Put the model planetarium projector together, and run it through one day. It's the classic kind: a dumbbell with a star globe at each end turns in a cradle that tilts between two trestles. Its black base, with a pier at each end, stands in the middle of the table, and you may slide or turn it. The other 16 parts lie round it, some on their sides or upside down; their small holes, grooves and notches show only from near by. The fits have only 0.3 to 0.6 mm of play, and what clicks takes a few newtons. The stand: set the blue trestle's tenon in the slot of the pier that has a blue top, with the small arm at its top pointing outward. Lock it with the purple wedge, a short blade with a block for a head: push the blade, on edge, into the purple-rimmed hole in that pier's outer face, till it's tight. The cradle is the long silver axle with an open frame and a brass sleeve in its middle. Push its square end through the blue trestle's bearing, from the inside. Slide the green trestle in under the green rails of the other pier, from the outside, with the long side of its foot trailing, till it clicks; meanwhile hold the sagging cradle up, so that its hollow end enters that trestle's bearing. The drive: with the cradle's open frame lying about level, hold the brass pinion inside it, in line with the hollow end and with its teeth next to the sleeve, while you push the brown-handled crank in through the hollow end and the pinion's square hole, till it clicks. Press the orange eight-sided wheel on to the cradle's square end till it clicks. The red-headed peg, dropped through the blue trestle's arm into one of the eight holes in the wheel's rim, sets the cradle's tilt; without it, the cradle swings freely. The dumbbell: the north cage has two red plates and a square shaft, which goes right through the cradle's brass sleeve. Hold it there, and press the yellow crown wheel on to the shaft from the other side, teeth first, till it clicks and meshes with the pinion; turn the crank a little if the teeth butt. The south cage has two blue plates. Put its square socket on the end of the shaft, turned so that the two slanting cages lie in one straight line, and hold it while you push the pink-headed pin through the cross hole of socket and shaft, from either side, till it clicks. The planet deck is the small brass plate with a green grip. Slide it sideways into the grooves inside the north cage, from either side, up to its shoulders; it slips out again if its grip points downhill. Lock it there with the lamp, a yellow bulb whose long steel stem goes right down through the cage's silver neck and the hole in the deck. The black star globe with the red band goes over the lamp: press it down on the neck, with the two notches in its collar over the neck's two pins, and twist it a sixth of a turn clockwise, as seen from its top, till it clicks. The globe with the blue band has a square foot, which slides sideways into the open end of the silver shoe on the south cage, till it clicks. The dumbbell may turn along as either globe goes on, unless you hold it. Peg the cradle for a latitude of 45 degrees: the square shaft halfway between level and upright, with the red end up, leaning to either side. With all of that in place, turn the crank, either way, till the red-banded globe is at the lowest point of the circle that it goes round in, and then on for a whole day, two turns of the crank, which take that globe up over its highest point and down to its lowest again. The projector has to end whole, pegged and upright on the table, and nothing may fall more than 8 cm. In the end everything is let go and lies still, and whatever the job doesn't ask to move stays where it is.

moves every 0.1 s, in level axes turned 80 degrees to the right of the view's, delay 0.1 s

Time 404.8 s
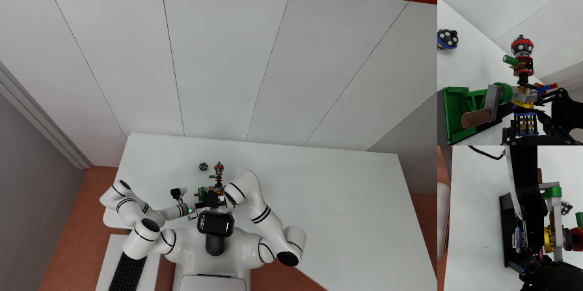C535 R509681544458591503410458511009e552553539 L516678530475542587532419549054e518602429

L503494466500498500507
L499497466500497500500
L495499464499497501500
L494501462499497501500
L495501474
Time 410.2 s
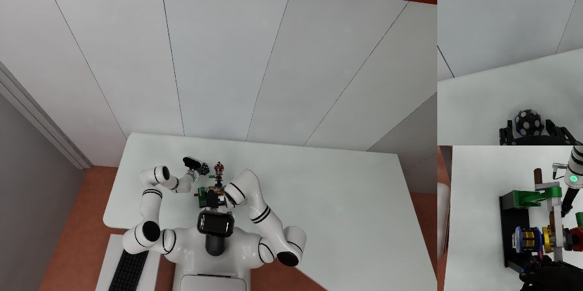C535 R509681544458591503410458511009e552553539 L454706522441570539556501583061e509598471

L498505503
L497505503e503503507
L499503502e502501507
L501501502499502500460
L500500501500501500460
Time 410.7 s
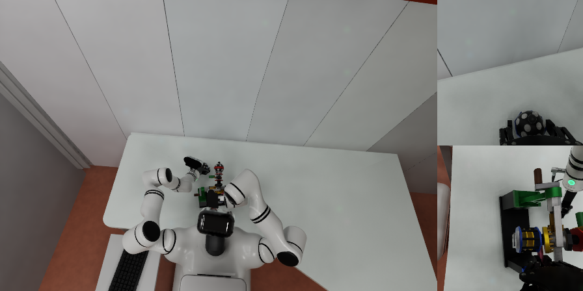C535 R509681544458591503410458511009e552553539 L453708523441571540556500583052e510599473

L499500500500500500460
L499500500500500500460
L500499500500500500460
hold
hold
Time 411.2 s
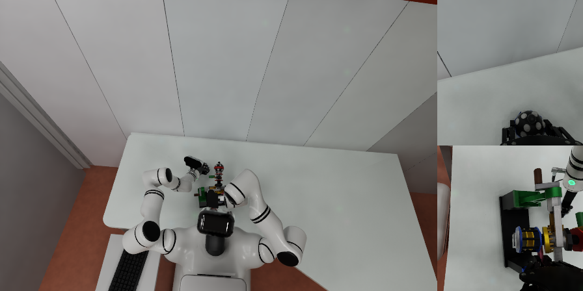C535 R509681544458591503410458511009e552553539 L453708523442571540557500582052e509598473

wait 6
L500489500
L500478500
L499479498496506504490
L501487496492511506490
L506495493490514506490
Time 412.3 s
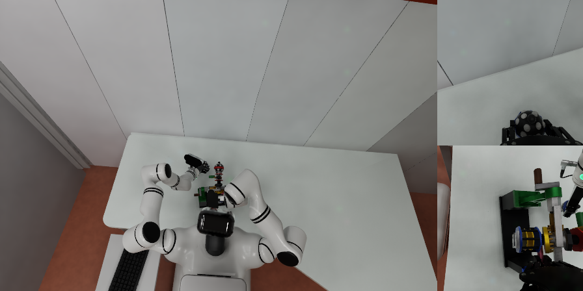C535 R509681544458591503410458511009e552553539 L454701522442571540563507577052e508592473

L505496494490515507490
L507498492490514507490
L508498493491514507490
L508500492491515507490
L508500491490515507490
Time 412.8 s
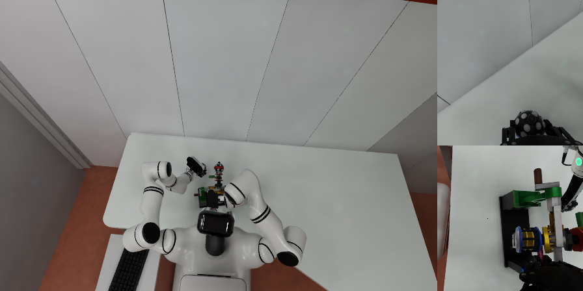C535 R509681544458591503410458511009e552553539 L458700519444571543579529554052e507588474

L509500490490514507490e501497507
L509500491491514508490
L511501492491515508490
L513501491491515507490
L512501490491515507490
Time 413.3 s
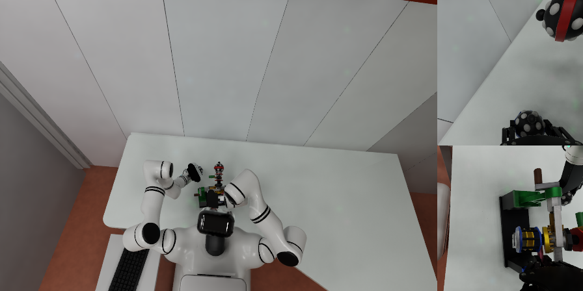C535 R509681544458591503410458511009e552553539 L463700514446571545584548526052e508588476

L512501490491515507490
L513501490491514507490
L513501489491514508490
L514502489491515508490
L514502489491515507490
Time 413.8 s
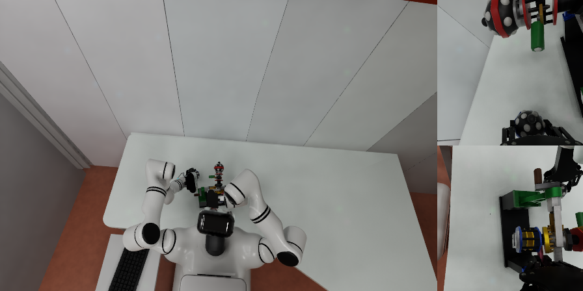C535 R509681544458591503410458511009e552553539 L469700508448571548578562494052e508589478

L514502488491514507490
L514501487492514508490e500506496
L515502488492515508490e500507495
L515502486492514507490
L515502487492514507490
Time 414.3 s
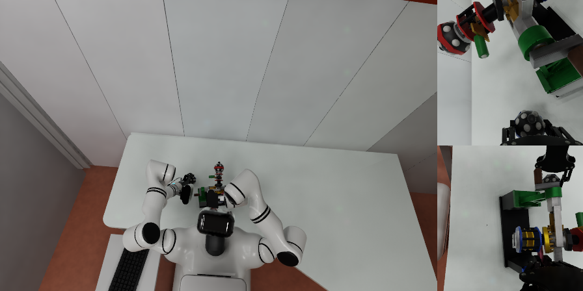C535 R509681544458591503410458511009e552553539 L476700502451571550562569463052e509592478

L515502487492514508490
L515502487492514508490
L516503487492514508490
L516502487492514508490
L516502486492514507490
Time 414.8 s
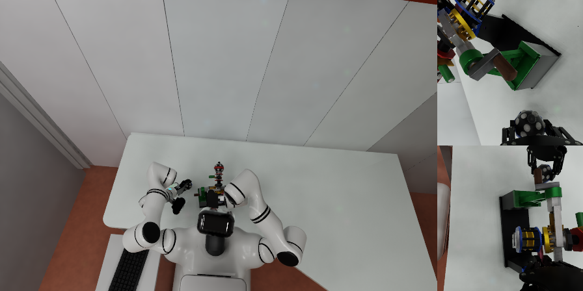C535 R509681544458591503410458511009e552553539 L483700495452571552537570439052e510597478

L515502487492514508490
L516502487492514508490
L516503487493514508490e502511492
L515502487493514508490e502510491
L514502487493513508490
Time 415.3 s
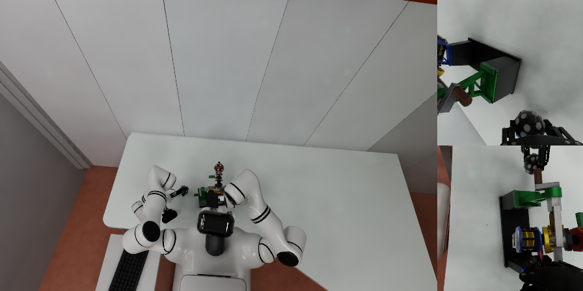C535 R509681544458591503410458511009e552553539 L490700489455571554507563423052e512603476

L514502488493514508490
L515502488493514508490
L514502488493514509490
L514502489493514509490
L513502489493514508490
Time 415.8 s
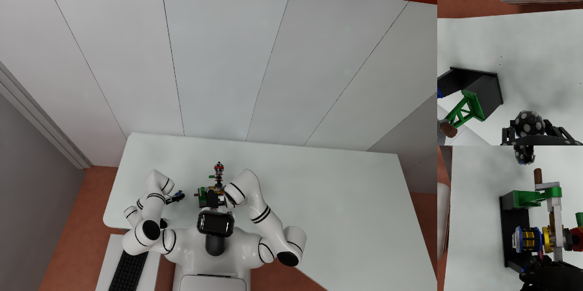C535 R509681544458591503410458511009e552553539 L496701483457571556475550417052e514609473

L513501490493514509490e502507490
L513501490493514509490e502507488
L511501489494513508490
L511501489494514509490
L512502491494514509490
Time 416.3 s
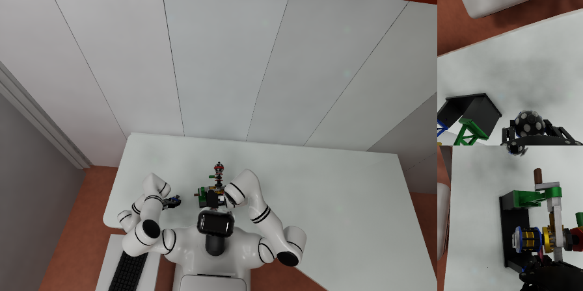C535 R509681544458591503410458511009e552553539 L501701477460571558445532423052e516613469

L511502492494514509490
L510501493494514509490
L510502492494514509490e501504489
L509503493494514510490e501503488
L507503492494513510490
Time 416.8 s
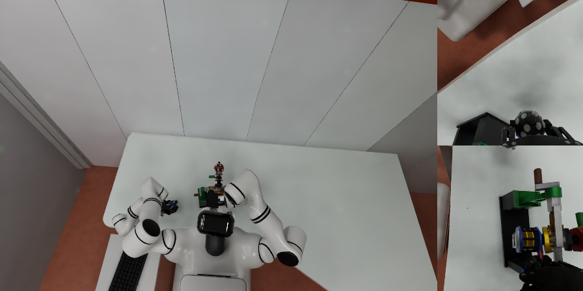C535 R509681544458591503410458511009e552553539 L506701473463571560422511438052e518617465

L506505495496509506490
L504507498498505502490
L503508499499504502490
L503509498499503502490e500501492
L504509498498503502490e499500492
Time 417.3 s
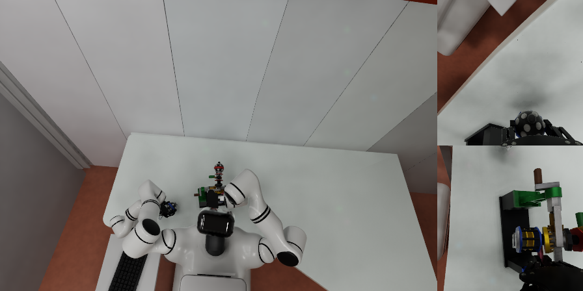C535 R509681544458591503410458511009e552553539 L508704472464570561415502448052e520619463

L502507498499503502490
L502504499
L502502498
L501501499
hold
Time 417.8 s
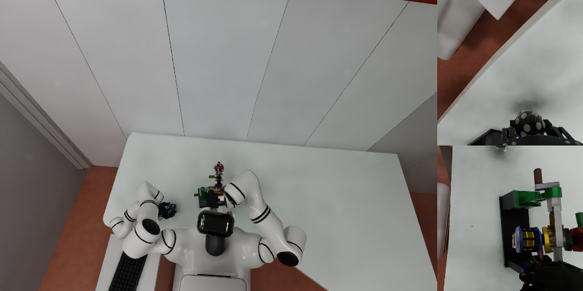C535 R509681544458591503410458511009e552553539 L508706472464570561414500450052e520620461

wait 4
L501503500497499502490
L501505500495499505490
L500506502495500506490
L499506501495500506490
L500504501497499504490
L501503501e497496495
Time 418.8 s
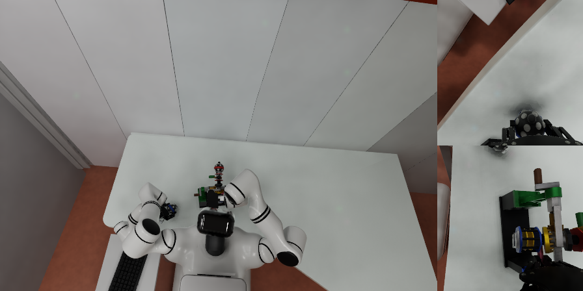C535 R509681544458591503410458511009e552553539 L508709472457571555414487450052e521621463

L501503501e495495492
L498502499
L499501499
L500500500
hold
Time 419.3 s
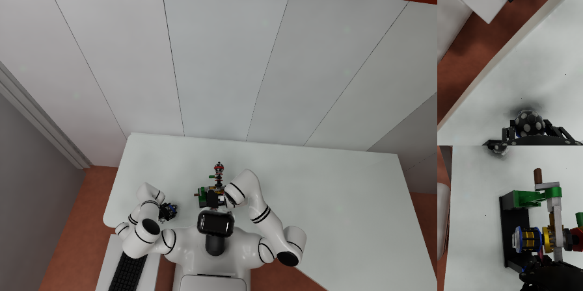C535 R509681544458591503410458511009e552553539 L508709472457571555415487449052e520620462

hold
hold
hold
L500500500500500500514
L500500500500500500510
L500500500500500500508
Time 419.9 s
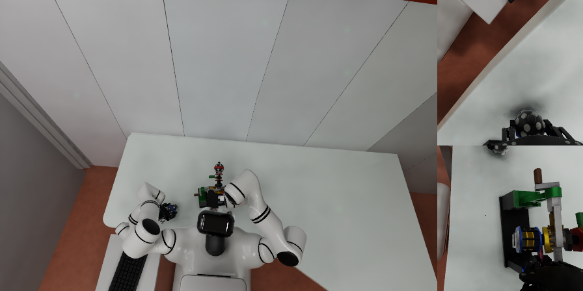C535 R509681544458591503410458511009e552553539 L508709472457571555415487449059e520620462

hold
hold
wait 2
L503494495
L507488491
L509486488497504502500
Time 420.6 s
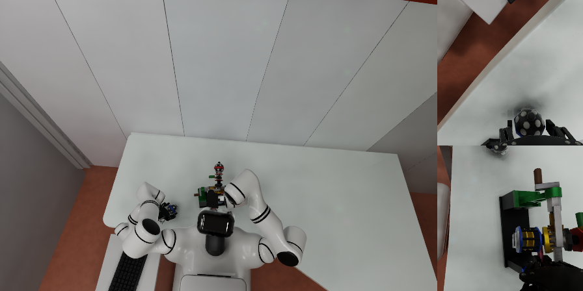C535 R509681544458591503410458511009e552553539 L509707471457571555415487450061e520619462

L509486489494507503500
L505490493491509504500
L501494498489512505500e493490509
L500497501489513506500e492489511
L499498500489513505500
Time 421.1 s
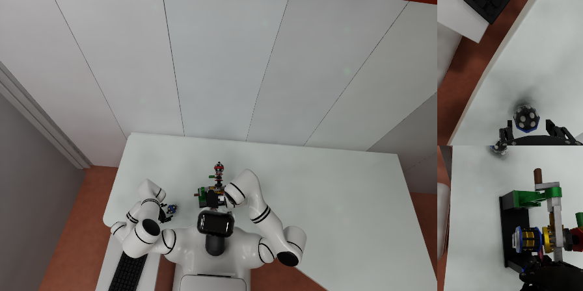C535 R509681544458591503410458511009e552553539 L512703467460577550409472470061e518617465

L499499500489513505500
L499499501489514505500
L500499502489514504500
L499499502489514504500e495487518
L499499502489515504500e494485516
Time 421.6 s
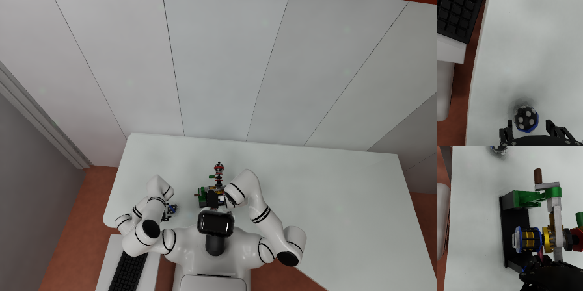C535 R509681544458591503410458511009e552553539 L512702468465583543408461502061e518613475

L498498502490514503500
L498499503490514503500
L499499502489515503500
L499499502490516503500e497483515
L498499502490516503500e495481512
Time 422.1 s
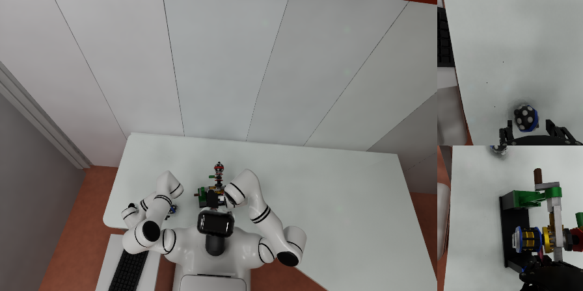C535 R509681544458591503410458511009e552553539 L511702469471589535416459535061e518608484

L497498502491514502500
L498498503491516502500
L499498502491517502500e502484516
L499499502491516501500e499480513
L498498502491515501500
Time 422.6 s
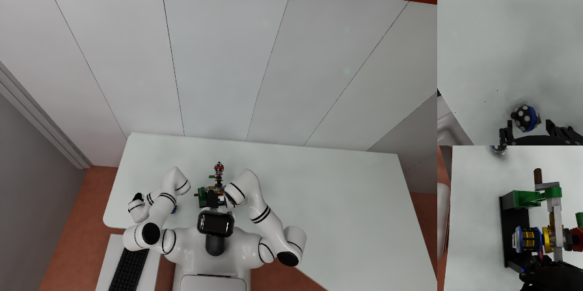C535 R509681544458591503410458511009e552553539 L510701469477593527432465564061e518600492

L498498503491516501500
L499499503492517500500e503483513
L499498502492518500500e500479509
L496497503493516501500
L497498503492517500500
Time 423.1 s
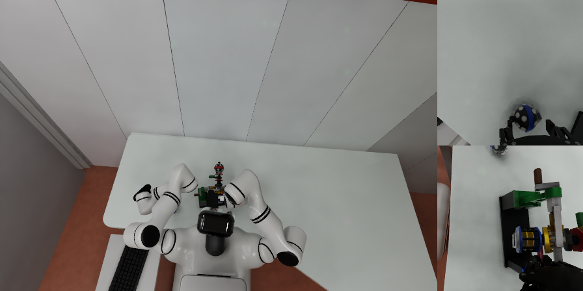C535 R509681544458591503410458511009e552553539 L510700470483597519455475586061e521592499

L498499503492518499500e504483510
L497498503493518500500e500479506
L496497503494516499500
L498498503493516499500
L498499502493518499500
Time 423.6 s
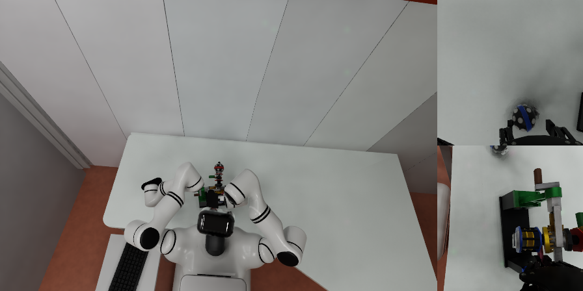C535 R509681544458591503410458511009e552553539 L509700471489599510484488598061e524585505

L498499502493518498500e501484503
L497498501494518497500e497479499
L496497503495517498500
L497498502494518497500
L498499502494518497500e502489502
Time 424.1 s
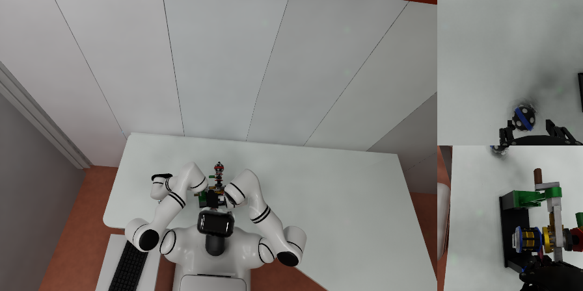C535 R509681544458591503410458511009e552553539 L509699472496600501517499599061e527581508

L497499501495518497500e498487499
L497498502495517496500
L497498502495517496500
L498498501495518496500
L499499501496518495500e499494499
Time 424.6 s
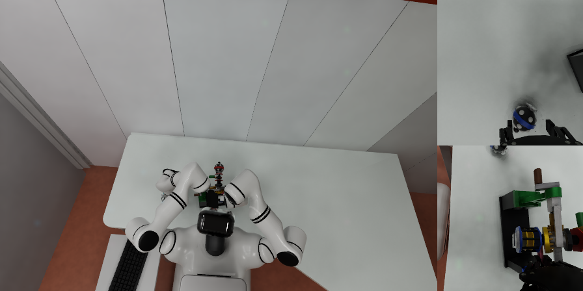C535 R509681544458591503410458511009e552553539 L508698473502600492547506588061e529578509

L499499502496518495500e497493497
L497498501496517495500
L498499501496517494500
L499499500497518493500
L500499500497518493500e498500498
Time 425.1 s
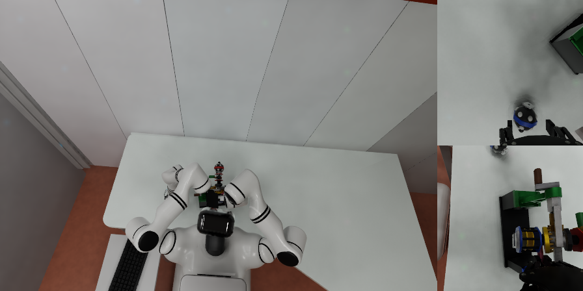C535 R509681544458591503410458511009e552553539 L507698474509598484574504567061e529578510

L501501499497516494500e496500497
L500503500497516494500
L500502499498509496500
L501501498499502498500e497500498
L500500498
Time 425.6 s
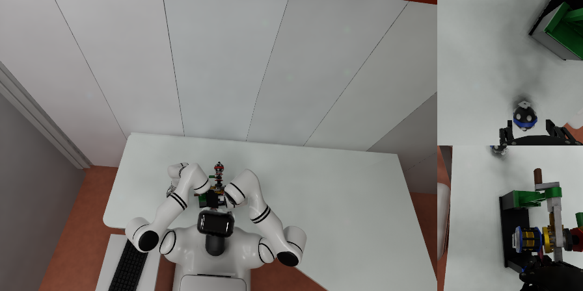C535 R509681544458591503410458511009e552553539 L507698474513597478586500551061e529579510

hold
hold
hold
L501510497
L502518496
L505519495
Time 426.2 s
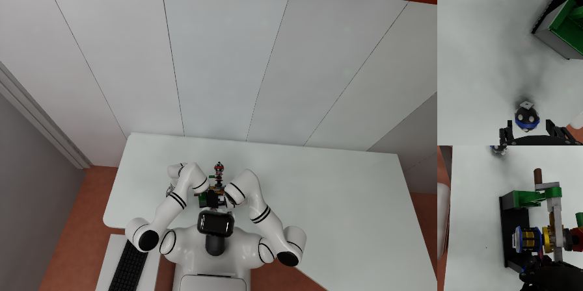C535 R509681544458591503410458511009e552553539 L507702473513597478586500551061e527581508

L503513497e492504492
L502510497e491501492
L500509498
L501508498
L502508498
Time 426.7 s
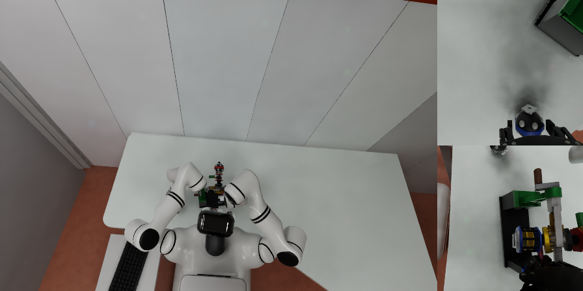C535 R509681544458591503410458511009e552553539 L508707472513597478586500551061e525584505

L502507498
L502506499e494500494
L502507499e493500493
L500504499
L500501499500500500460
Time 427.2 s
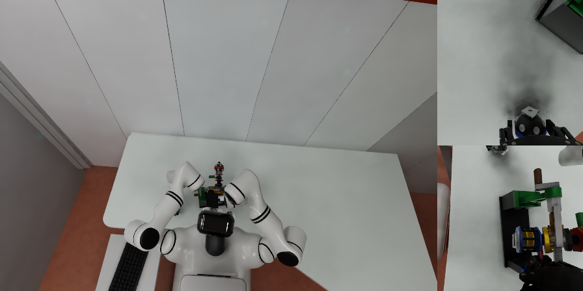C535 R509681544458591503410458511009e552553539 L509711471513597478586500551061e523585504

L499500500500500500460
L500500500500500500460
L500500500500500500460
L500500500500499500460
hold
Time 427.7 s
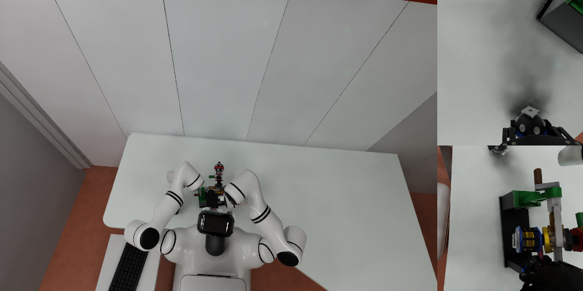C535 R509681544458591503410458511009e552553539 L509711471513597478586500551050e523584504

hold
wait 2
L500490500
L500479500
L501478508506497500490
L503481514512494499490
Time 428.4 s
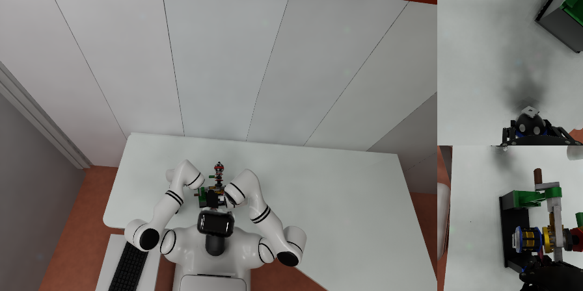C535 R509681544458591503410458511009e552553539 L510705472514597481585498552050e521579501

L503486519515490498490
L504491522515489498490
L507492525515489497490
L508492526515490497490e482486461
L509491528516490496490e484490461
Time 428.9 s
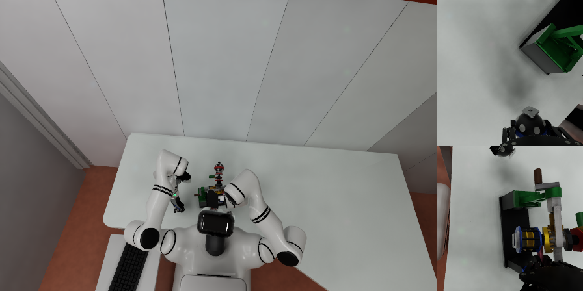C535 R509681544458591503410458511009e552553539 L512699484519598511575478563050e512569487

L509491529515490496490
L510491531515489495490
L511490532516490494490
L510490530515491494490
L510490531515491494490
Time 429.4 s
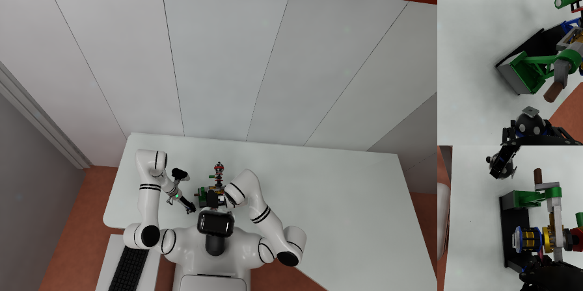C535 R509681544458591503410458511009e552553539 L517695500523588541561454565050e507569471

L509491531515491494490e495514469
L508491529515491493490e496518470
L507492525515492493490
L507493522514493493490
L506496514509495495490
